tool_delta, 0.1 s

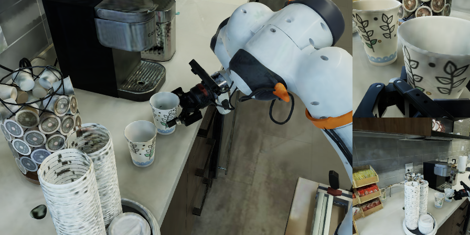R -39 713 806, -87 27 -42, -43 0 90, 74. Camera 763, 0 66 75, 100 0 0

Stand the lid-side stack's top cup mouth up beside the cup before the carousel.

R500500496500499500514
